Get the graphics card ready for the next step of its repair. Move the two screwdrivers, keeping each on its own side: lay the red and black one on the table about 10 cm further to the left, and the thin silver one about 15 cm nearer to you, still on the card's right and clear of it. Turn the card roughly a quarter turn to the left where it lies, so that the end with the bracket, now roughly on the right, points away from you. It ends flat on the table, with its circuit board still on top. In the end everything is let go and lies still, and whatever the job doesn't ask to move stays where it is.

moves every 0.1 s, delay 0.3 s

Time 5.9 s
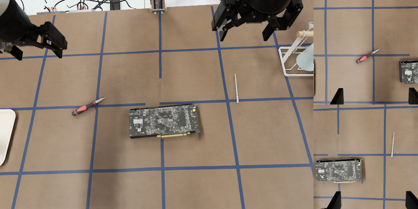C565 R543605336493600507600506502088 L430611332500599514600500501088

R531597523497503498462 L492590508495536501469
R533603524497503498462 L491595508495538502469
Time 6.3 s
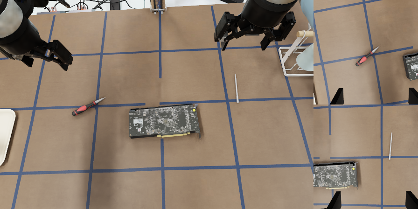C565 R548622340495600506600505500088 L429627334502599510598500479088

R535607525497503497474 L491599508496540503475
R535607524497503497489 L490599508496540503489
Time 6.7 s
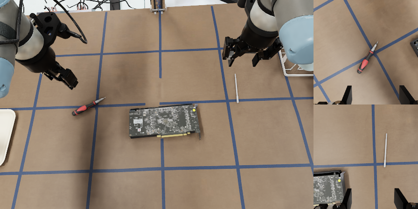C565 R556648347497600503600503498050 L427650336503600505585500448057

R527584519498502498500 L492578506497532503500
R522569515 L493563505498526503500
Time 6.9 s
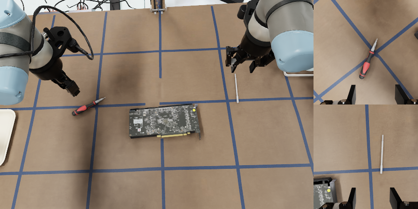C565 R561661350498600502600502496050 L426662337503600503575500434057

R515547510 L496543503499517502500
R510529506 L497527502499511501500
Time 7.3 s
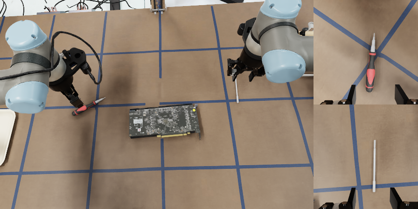C565 R567680354500600501600500495051 L424680338501600500556500417056

R502504500 L500504500
R501502500
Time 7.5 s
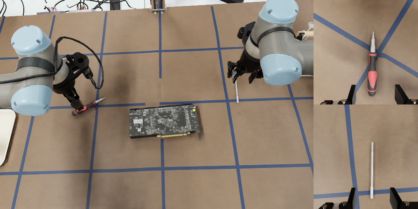C565 R568683355500600500600500495051 L424683339500600500553500415056

hold
hold
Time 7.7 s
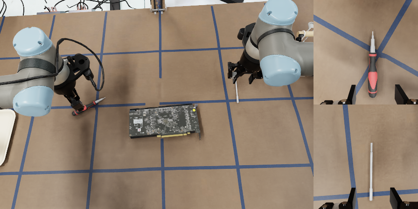C565 R568684355500600500600500495051 L424684339500600500552500414056

hold
hold
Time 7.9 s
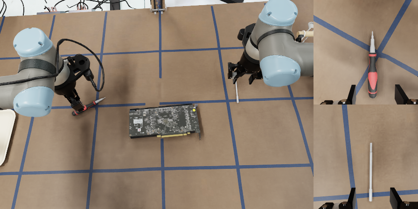C565 R568684355500600500600500495051 L424684338500600500551500414056

hold
R500503501 L499503500
R500507503 L499506500
R500519506 L499518499
R500530508500501500500 L498529499
R500538508 L499536499
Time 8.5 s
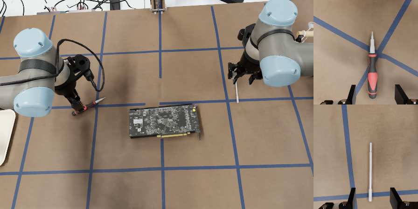C565 R568684355500600500600500495051 L424684339500600500551500414056

R500542506 L499540500
R500538503 L499536500
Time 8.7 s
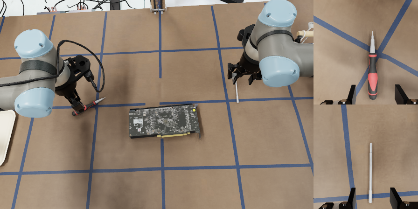C565 R568688356500600500600500495051 L424688338500600500552500414056

R500533502 L499532500
R500524501500500500460 L500523500500500500460
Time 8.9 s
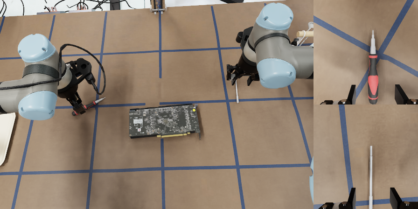C565 R568692357500600500600500494051 L424691338500600500552500414056

R500516500500500500460 L500515500500500500460
R499510500500500500460 L500509500500500500460
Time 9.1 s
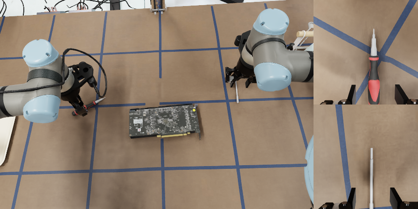C565 R568696357500600500600500494051 L424696338500600500552500414056

R499506500 L500505500
R499503500500500500461 L500502500500500500460
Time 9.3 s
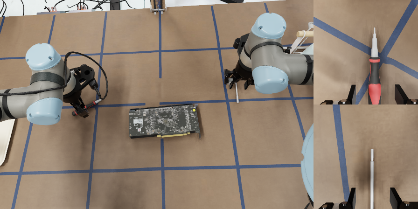C565 R568699357500600500600500494051 L424698338500600500552500414056

R500502500500500500477 L500501500500500500466
R500501500500500500490 L500500500500500500479
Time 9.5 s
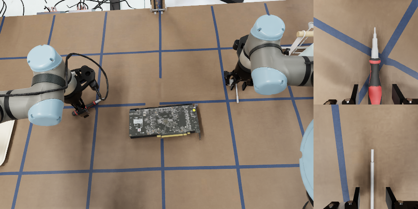C565 R568700357500600500600500494024 L424699338500600500552500414035

R500501500500500500489 L500500500500500500481
R500497500 L500496500500500500481
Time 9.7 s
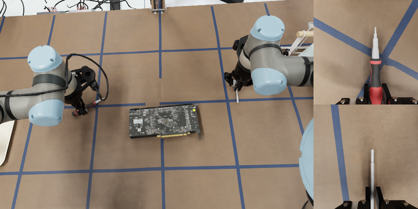C565 R568700357500600500600500494011 L424700338500600500552500414020

R500493500 L500492500500500500481
R500481500 L500480500
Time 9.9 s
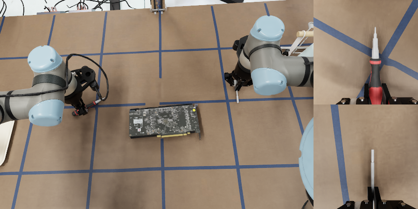C565 R568700357500600500600500494005 L424700338500600500552500414020

R500469500 L500468500
R500466501 L500465501
R500468501 L500468501
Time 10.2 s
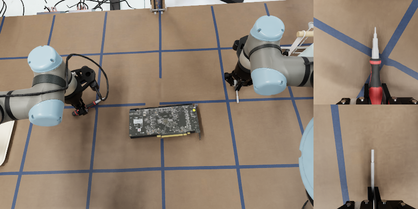C565 R568700357500600500600500494005 L424699338500600500552500414020

R500477501 L500477501
R500484501 L500485501
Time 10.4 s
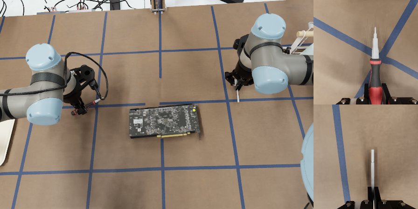C565 R568696357500600500600500494005 L424695338500600500552500414020

R500490501 L500490501
R500493501 L500494501
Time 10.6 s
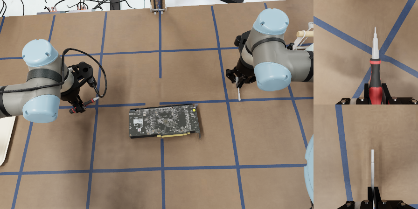C565 R568693357500600500600500494005 L424692338500600500552500414020

R500495502 L500496501
R500496502 L500498501
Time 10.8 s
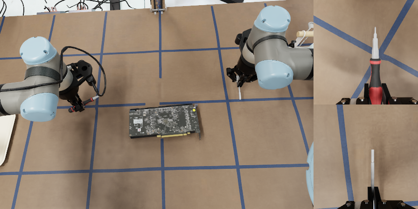C565 R568691357500600500600500494005 L424691338500600500552500414020

R500497502
R500498501
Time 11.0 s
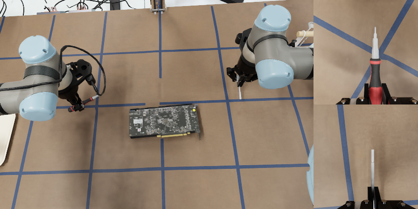C565 R568691357500600500600500494005 L424690338500600500552500414020

hold
hold
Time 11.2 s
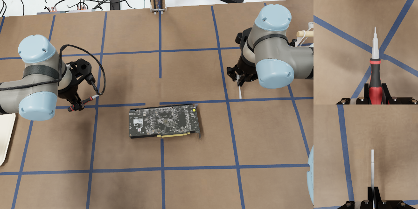C565 R568691357500600500600500494005 L424689338500600500552500414020

hold
hold
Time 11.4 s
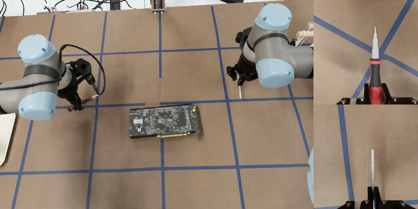C565 R568690357500600500600500494005 L424689338500600500552500414020

hold
R500501495 L497501499
R500501490 L493501499
R501501468 L479500498
R501501447 L464500498
R502500425 L450500498
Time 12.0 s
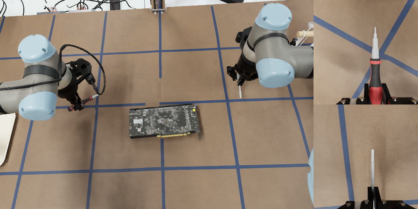C565 R568690357500600500600500494005 L423690339500600500552500414020

R503500409 L439499498
R503503408 L439501498
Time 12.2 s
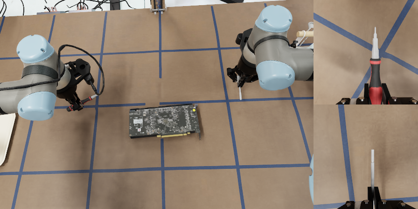C565 R568690353500600500600500494005 L421690338500600500552500414020

R503506411 L441504498
R502514431 L455512498
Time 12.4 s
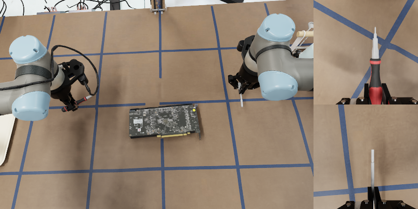C565 R568690343500600500600500494005 L414690338500600500552500414020

R502522450 L467519499
R501526469 L480525499
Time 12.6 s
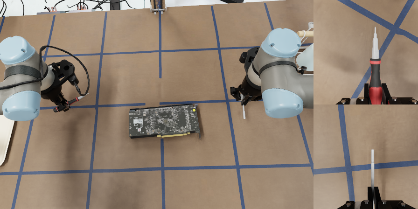C565 R569690332500600500600500494005 L407690338500600500552500414020

R501528483 L488527499
R501524491 L494523499
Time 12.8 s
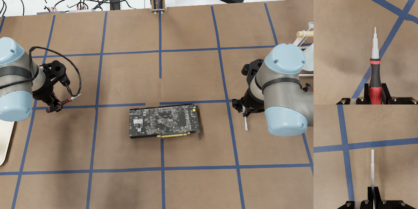C565 R569693323500600500600500494005 L401692338500600500552500414020

R500520495 L497519499
R500514497499500500526 L499512499499500500523
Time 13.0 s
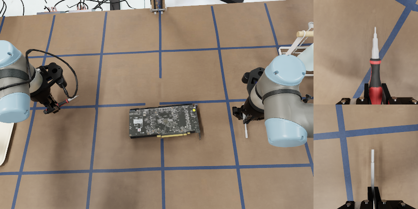C565 R569696321500600501600500494005 L399696338500600500552500414020

R500509498499500500526 L499508499499500500523
R500506499499500500526 L499504499500500500523
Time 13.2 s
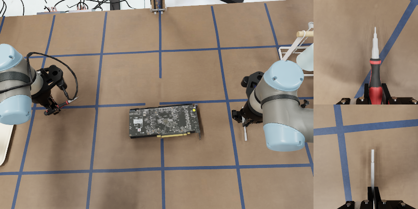C565 R569698320500600501600500494005 L399698338500600500552500414020

R500504499499500500526 L499502500500500500523
R500503499500500500516 L499500500500500500522
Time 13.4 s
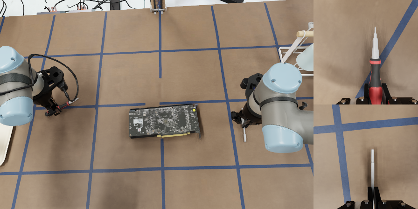C565 R569699320500600500600500494005 L399699338500600500552500414020

L499500499500500500507
hold
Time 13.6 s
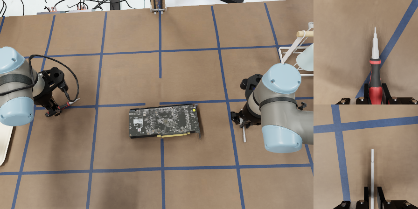C565 R569700320500600500600500494029 L399699338500600500552500414035

hold
hold
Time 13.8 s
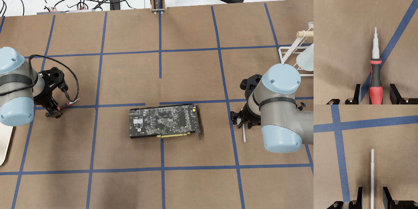C565 R569700320500600500600500494030 L399699338500600500552500414043

hold
hold
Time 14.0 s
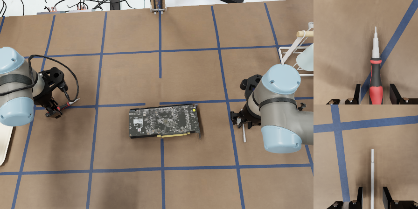C565 R569700320500600500600500494030 L399700338500600500552500414043

hold
R500493500 L500494501
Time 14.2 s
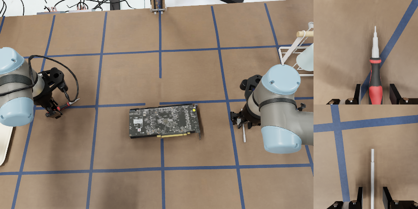C565 R569700320500600500600500494030 L398700338500600500552500414043

R500488500 L501489501
R499469500 L503471501
R497453500 L505455501
R485445497500500501500 L524447502500505500500
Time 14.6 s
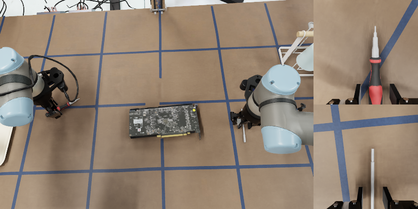C565 R569700319500600500600500494030 L398699337500600500552500414043

R472442493 L542444503501509499500
R455453488500500503500 L567455504501515498500
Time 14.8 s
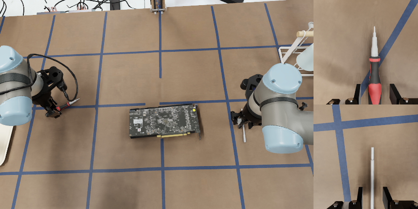C565 R569696319500600500600500494030 L399695337500600500552500414043

R441464484500501504500 L587466504502519497500
R432477481500501505470 L601479505502522496460
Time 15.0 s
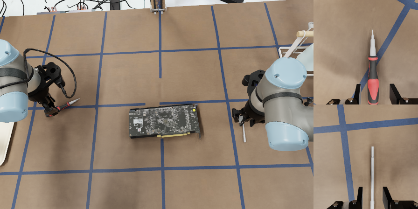C565 R567689319500600500600500494030 L401689338500600500550500414043

R426486480501501505470 L610488505502524495460
R424492479501501505470 L614494505501525495460
